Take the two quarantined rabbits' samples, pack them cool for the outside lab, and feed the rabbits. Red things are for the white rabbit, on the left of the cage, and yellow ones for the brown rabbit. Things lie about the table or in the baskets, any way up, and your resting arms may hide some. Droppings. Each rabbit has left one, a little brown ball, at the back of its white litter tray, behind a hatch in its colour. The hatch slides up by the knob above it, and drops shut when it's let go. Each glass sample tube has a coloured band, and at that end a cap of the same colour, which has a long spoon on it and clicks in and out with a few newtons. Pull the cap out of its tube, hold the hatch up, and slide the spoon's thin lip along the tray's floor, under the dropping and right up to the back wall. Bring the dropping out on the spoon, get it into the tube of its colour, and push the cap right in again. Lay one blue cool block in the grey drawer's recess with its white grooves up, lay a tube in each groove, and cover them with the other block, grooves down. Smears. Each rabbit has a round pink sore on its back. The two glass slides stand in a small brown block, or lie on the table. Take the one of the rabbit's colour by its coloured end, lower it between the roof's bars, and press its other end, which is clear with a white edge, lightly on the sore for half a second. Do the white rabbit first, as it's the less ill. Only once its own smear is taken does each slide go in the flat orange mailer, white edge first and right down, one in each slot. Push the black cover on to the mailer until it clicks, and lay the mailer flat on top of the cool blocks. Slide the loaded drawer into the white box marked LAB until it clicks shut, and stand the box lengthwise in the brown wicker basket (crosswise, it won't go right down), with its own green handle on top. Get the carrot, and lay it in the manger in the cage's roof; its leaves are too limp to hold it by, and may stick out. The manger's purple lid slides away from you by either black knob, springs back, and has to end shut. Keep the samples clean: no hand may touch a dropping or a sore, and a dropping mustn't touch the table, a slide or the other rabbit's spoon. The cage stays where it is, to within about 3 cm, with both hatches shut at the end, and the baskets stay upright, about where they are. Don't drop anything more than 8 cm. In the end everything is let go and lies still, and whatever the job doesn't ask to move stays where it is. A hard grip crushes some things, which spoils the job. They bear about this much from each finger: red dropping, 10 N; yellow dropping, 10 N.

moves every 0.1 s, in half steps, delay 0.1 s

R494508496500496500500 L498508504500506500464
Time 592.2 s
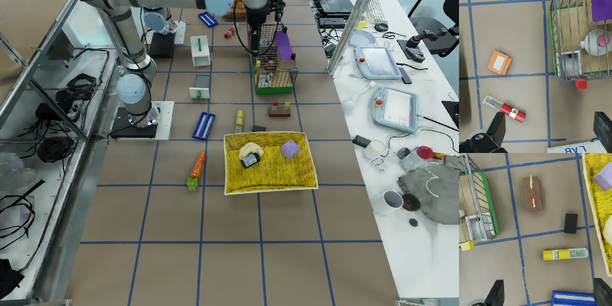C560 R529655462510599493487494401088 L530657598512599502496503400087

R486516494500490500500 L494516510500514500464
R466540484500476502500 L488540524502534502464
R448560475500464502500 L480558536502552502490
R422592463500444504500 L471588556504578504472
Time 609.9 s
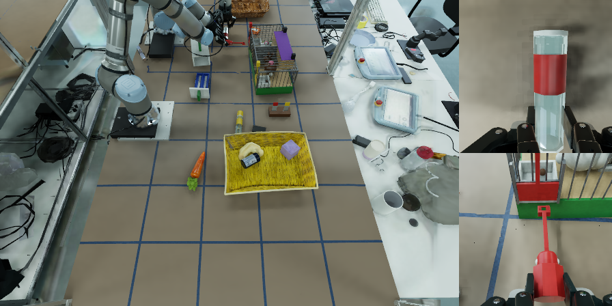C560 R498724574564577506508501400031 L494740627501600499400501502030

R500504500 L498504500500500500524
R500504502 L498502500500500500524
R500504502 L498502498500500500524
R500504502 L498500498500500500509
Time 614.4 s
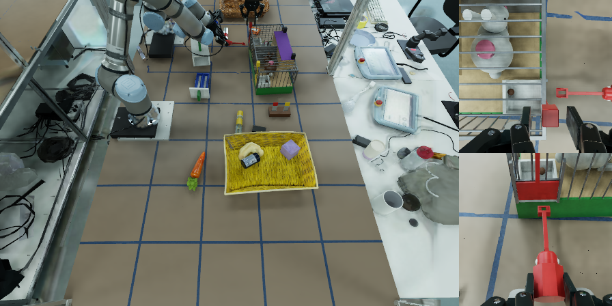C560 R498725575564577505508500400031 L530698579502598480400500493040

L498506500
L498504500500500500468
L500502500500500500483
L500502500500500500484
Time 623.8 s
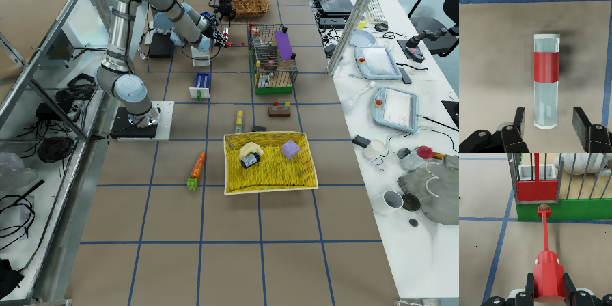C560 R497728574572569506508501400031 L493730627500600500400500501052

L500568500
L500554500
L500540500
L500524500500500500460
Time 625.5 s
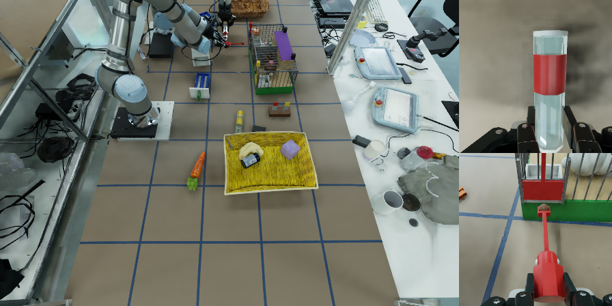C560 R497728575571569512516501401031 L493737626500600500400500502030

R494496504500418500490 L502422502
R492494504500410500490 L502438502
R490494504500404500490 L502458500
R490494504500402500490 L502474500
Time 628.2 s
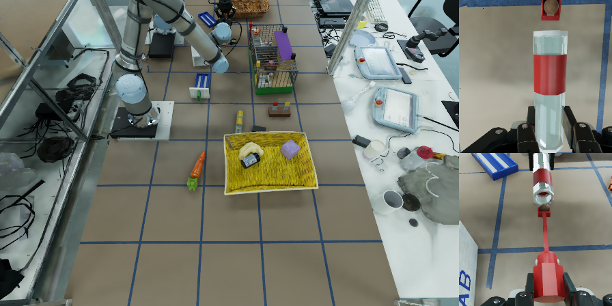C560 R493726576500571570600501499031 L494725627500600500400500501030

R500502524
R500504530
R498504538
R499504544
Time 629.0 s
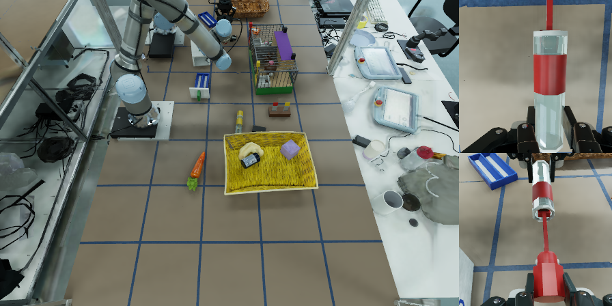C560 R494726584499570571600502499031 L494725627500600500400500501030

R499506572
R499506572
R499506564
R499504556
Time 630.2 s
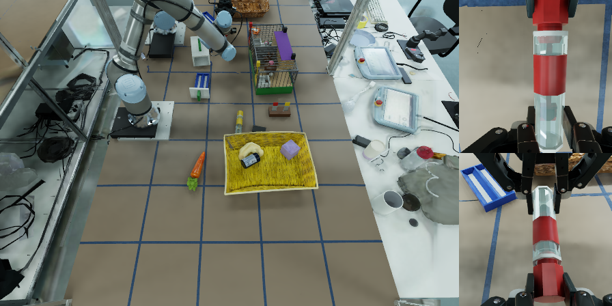C560 R494726602499570571600502499031 L494725627500600500400500501030

R500506510
R500506506
R500506504
R498504502
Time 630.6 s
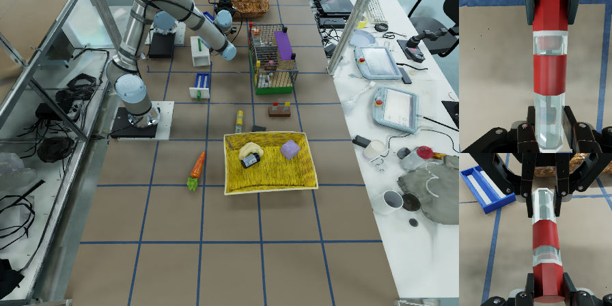C560 R494726603499570571600502499031 L494725627500600500400500501030

R498504502
R498504502
R498504502
R498504502
R498504502
R498504502
R498504502
R498504502
R498504502
R498504502
R498504502
R498504502
R498504502
R498504502500500500524
R498504502500500500524
R498502498500500500524
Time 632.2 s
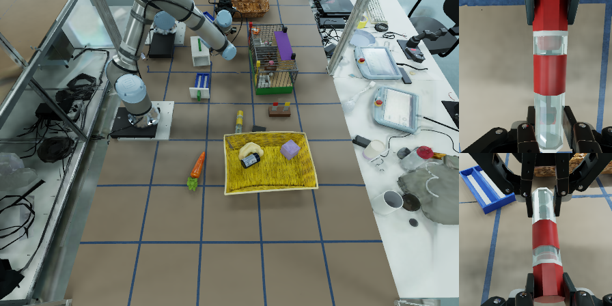C560 R494726603500570571600502499030 L494725627500600500400500501030

R498498496500500500524
R500482476500500500523
R499466456498500500505
R503450418496500500500 L496494484
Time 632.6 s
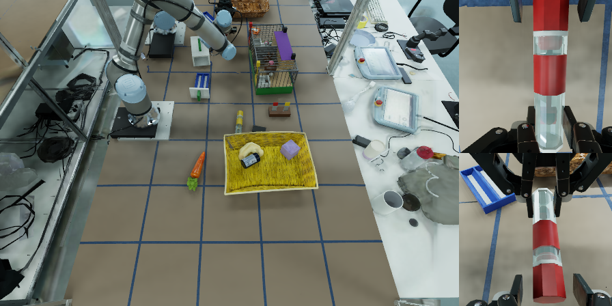C560 R494726603500571571600502499054 L494725627500600500400500501030

R505442388492500500500 L490490468
R510452352488502502500 L479478434
R512464326482502502500 L469468406
R516482304478502502500 L456456367
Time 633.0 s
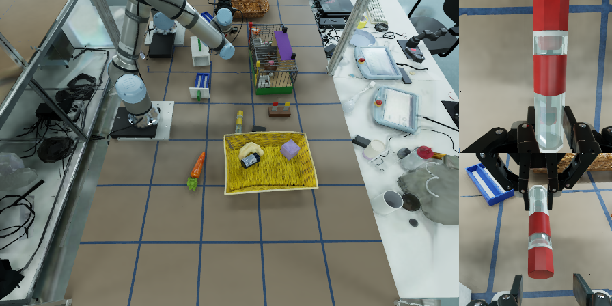C560 R495719590500573569600501499054 L492724623500600500400500502030

R519496288474502502500 L446446339
R521506278472502502500 L436448317500502500490
R521512272470502502500 L432450303
R521514270468502502500 L430460295
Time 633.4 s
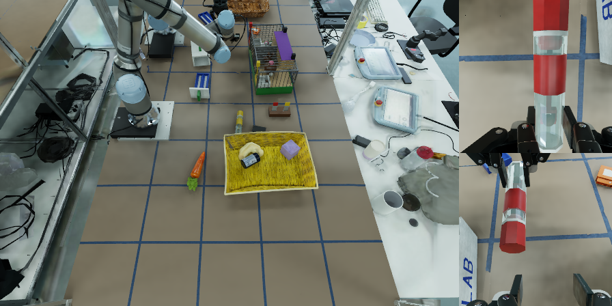C560 R498718566500579561600502498054 L487718604500600500400500502030

R521516268468502502500 L427470289
R521516268468502500500 L427480285500502500490
R521516266468504500500 L427488283
R521516266468504502500 L425502283
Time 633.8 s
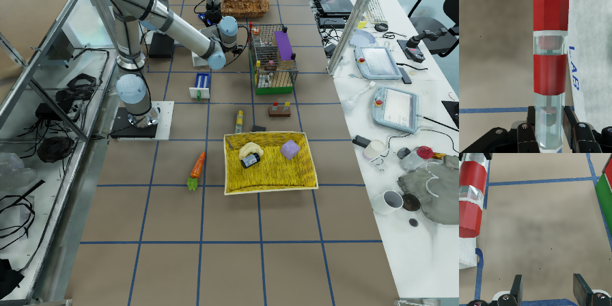C560 R501719538500587550600502496054 L478714579500600500400500503030

R521516266468504502500 L425512285502502498490
R521516266468502502500 L427530287
R521516268468502502500 L429544289
R521514268468502502500 L432558295500502498490
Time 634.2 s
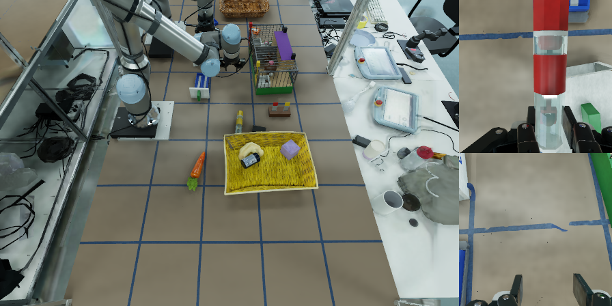C560 R504721510501592538600501495054 L469716553500600500400500504030

R521514268468502502500 L434568301
R521514268468504502500 L442566327
R521514266468504502500 L450562349
R521514266470504502500 L463548388
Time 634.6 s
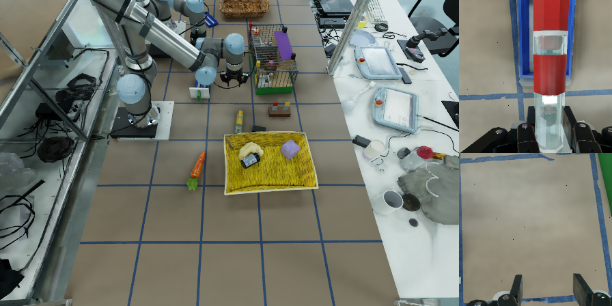C560 R507722482501597525600501494054 L462723530501600500400501504030

R521514266470504502500 L473534420
R523514272470502502500 L483522450
R521514278470502502500 L492512472
R520514306474502502500 L498506484
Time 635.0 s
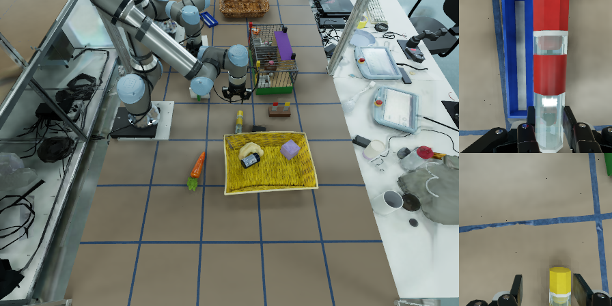C560 R510724454500599513600501492054 L457728519501600500400501505030

R518512330476502500500 L500502492
R512510374482502500500 L502500496
R509508410488502500500
R505506444492500500500
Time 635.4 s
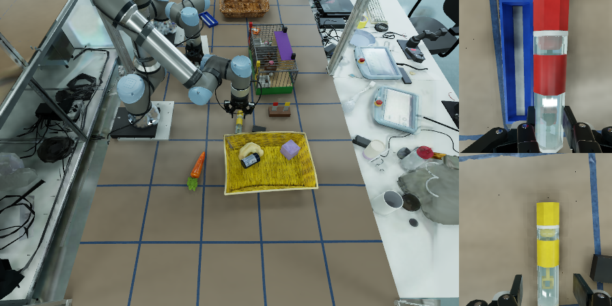C560 R513725433500600503600500491054 L457728518501600500400501505030

R504504468
R502504484
R500502492
R500502496
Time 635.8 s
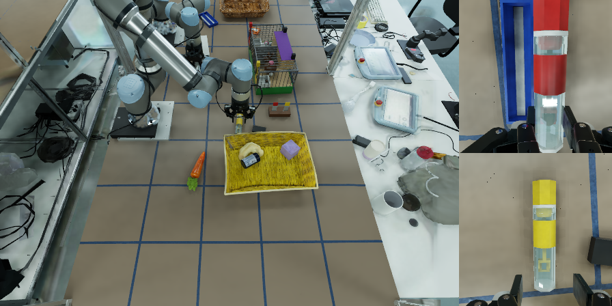C560 R513725428500600500600500491054 L457728517501600500400501504030

R500502498
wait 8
R500510500 L500506498
R500522500 L500512498
R500544500 L500524498
R498566500 L500536496
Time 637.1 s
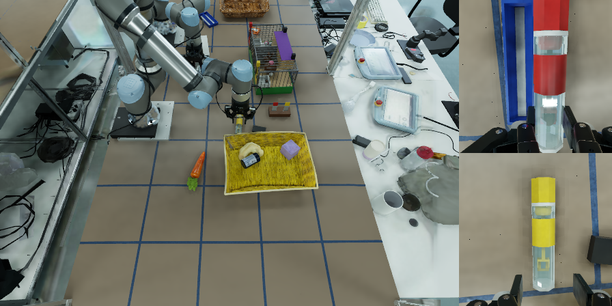C560 R513726428500600500600500491054 L458729517501600500400501504030

R498576500 L498542498
R498580500 L498544498
R498568500 L498542498
R498556500 L498538500
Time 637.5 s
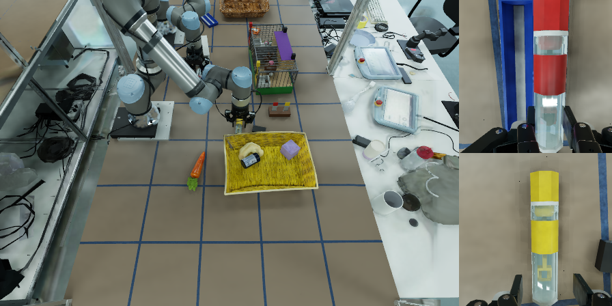C560 R513735427500600500600500491054 L458733517501600500400501504030

R498538500 L498532500
R498524502 L498524500
R498512502500502502460 L498516500
R498506502500502502460 L498510500
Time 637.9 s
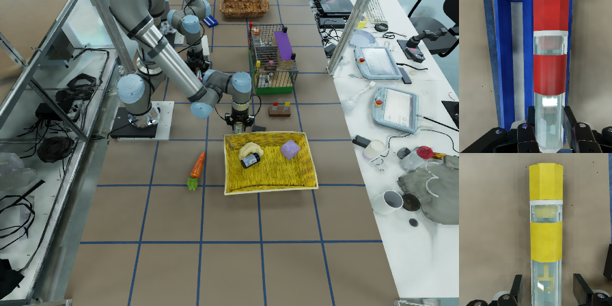C560 R513740427500600500600500491054 L458737517501600500400501504030

R498504502500502502460 L498506502502502500514
L498504502500502500508
R498502502500500500460 L498502500500502500508
R498500502500500500470 L498502500500500500508
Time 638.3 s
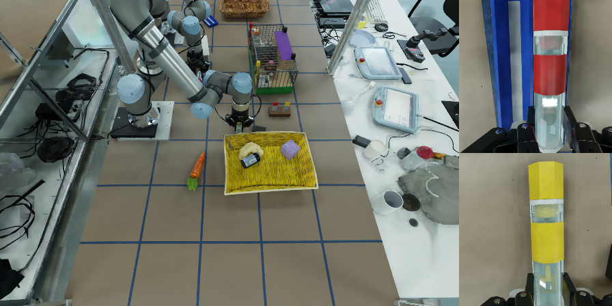C560 R513740427500600500600500490031 L458738517501600500400501505030

R498500502500500500470 L498500500500500500508
R498500502500500500470
hold
hold
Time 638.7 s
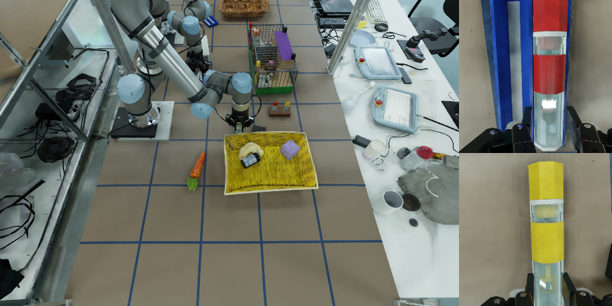C560 R513740427500600500600500490031 L458738517501600500400501505037

R498488504500498500490 L498488502
R498474506500496500490 L498474502
R496444520500482500490 L506444492496496498500
R496416534500468500490 L514416484492490496500
R495404560500444500490 L533404456478478490500
R493404584500422500490 L549402435466464486500
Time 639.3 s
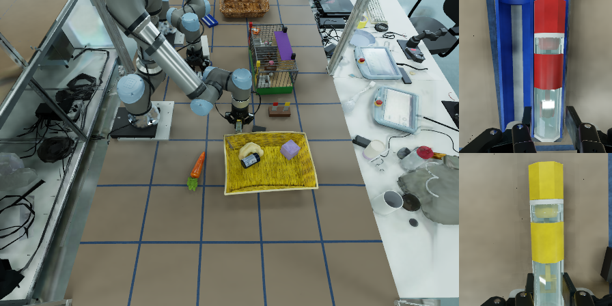C560 R513735429500600500600500496031 L458733516502600499400502503037

R491422608500402500490 L575416401446446481516
R489440624500386500490 L595430375432432475516
R489462622500390500490 L612442355420420471516
R489476614500396500490 L620454345412412469516
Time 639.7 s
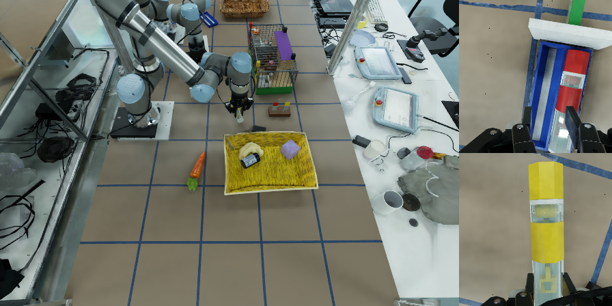C560 R512726441500600500594501533031 L466722505512597481402508482041

R491486588500420500490 L616462349414414471510
R493492566500440500490 L608466359418420473500
R497494542500462500490 L589472385432434477500
R498496526500476500490 L571476407444446481500
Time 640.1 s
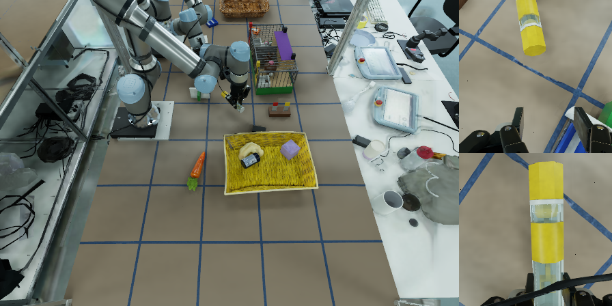C560 R511724452500600500576501565031 L480718487535583457416508446054

R498496514500488500490 L547482437462464488500
R498498508500494500490 L530488460476478492500
R498498504 L518492478486488496500
L510496488494494498500
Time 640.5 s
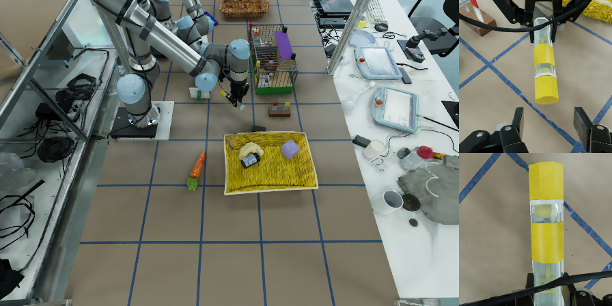C560 R511724454500600500572501570030 L487716478548572450427501431054

L506498494
L504498496
hold
hold
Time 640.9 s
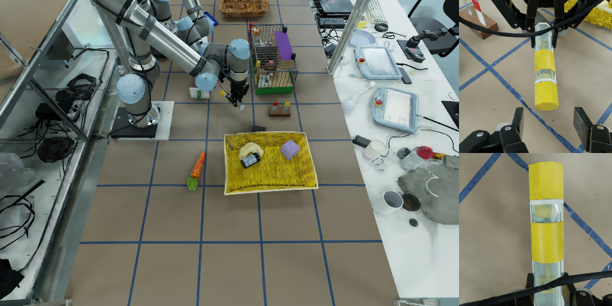C560 R511723454500600500571501570030 L488715477549571450429500430054

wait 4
L504508496
L508516490
L518530480500498498500
L528542472
L532546468
L534548466
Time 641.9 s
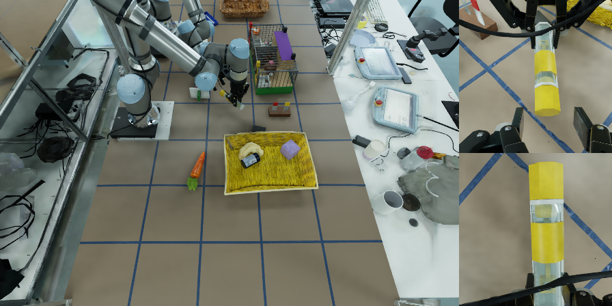C560 R511723455500600500571501570030 L490719475550571450429500429054

L528540472
L522532478
L514520486
L510512492
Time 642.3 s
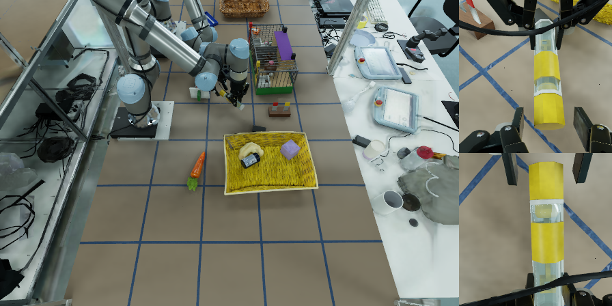C560 R511723455500600500571501570030 L493724472550571450429501429054

L506506496500500500460
L504502498500500500460
L502500498500500500460
hold
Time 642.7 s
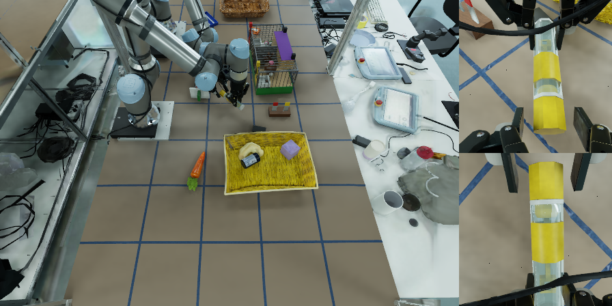C560 R511723455500600500571501570030 L494725471550571450429501429050

L500500500500500500460
L500500500500500500469
L500500502500500500470
L500500502500500500470
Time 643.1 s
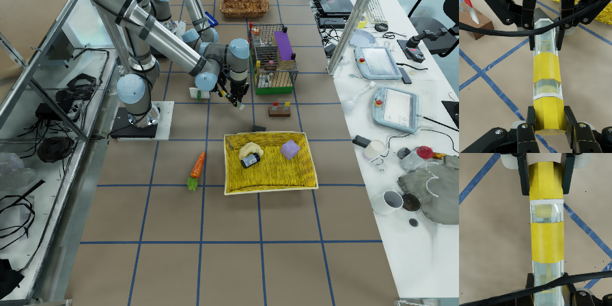C560 R511723454500600500571501570030 L494725471550571450429501429030

R502500500
R504500498 L498500504
R508500492 L492500508
R514500488 L486500514
R526498476 L476500524
R536498468 L466498534
R543498457 L457496543
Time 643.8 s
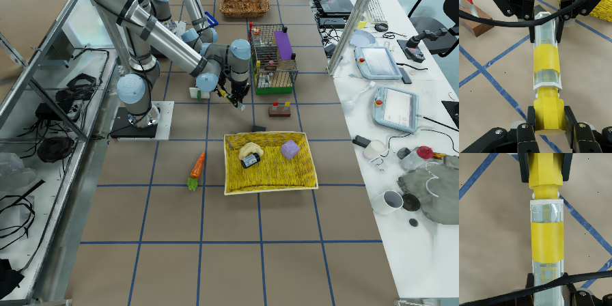C560 R513723453500600500571501570030 L492725472550571451429501429030

R549498451 L449496549
R547500453 L451496547
R543500455 L455496543
R532500468 L468496532
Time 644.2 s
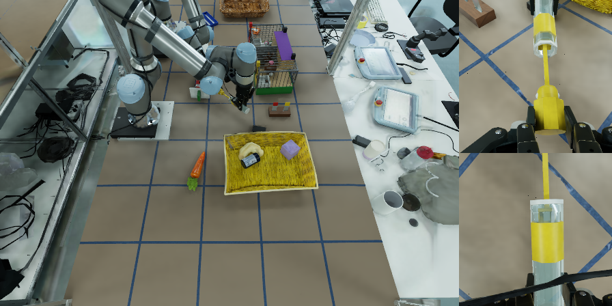C560 R518723448500600499571501570030 L487725477550571451429501429030

R522500478 L478496522
R514500488 L488496512
R508500494 L494496506
R504500498 L496496502
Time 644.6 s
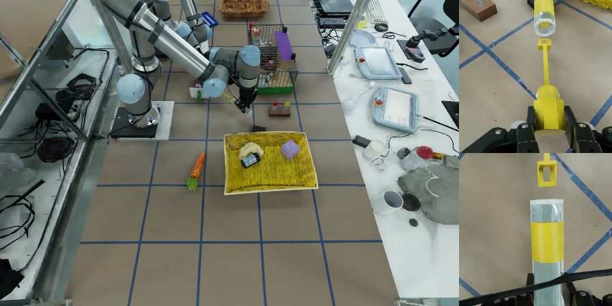C560 R521723445500600499571501570030 L484725481550571451429501429030

L498496502
L498496500
L498496500
L498496500
L498496500
L500496500
L500496500
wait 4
R494502500500506500490 L506500506500492500490
R490506500500514500490 L512500510500486502490
R474516502500534500490 L528500522500466504490
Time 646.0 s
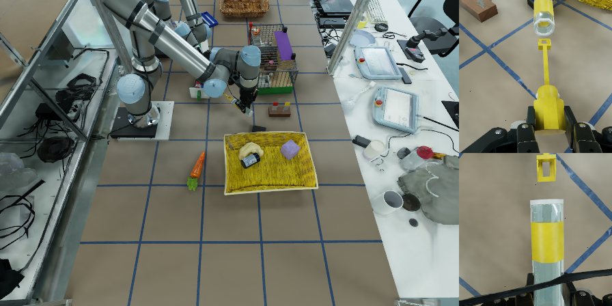C560 R521724444500600500572501570030 L484725481551571451430501429030

R460524502500552500490 L542500531500448506490
R440536505500576500490 L567498547500422510490
R426546507500596500490 L583498561502402512490
R426558507500594500490 L589496567502394512490
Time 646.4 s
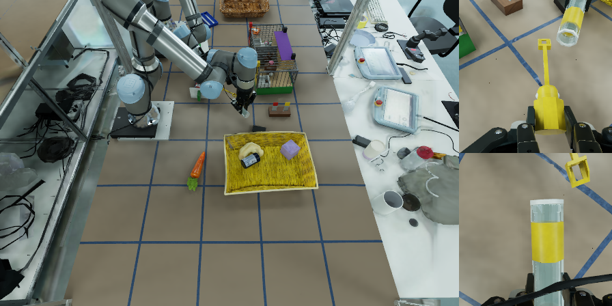C560 R517726445499600500584501554030 L489725485558572462446499416030

R432566505500588500490 L591496567502390512490
R452570505500562500490 L577496559502406510490
R468570502500540500490 L565498549502422508490
R482558502500522500490 L542500533502446506490
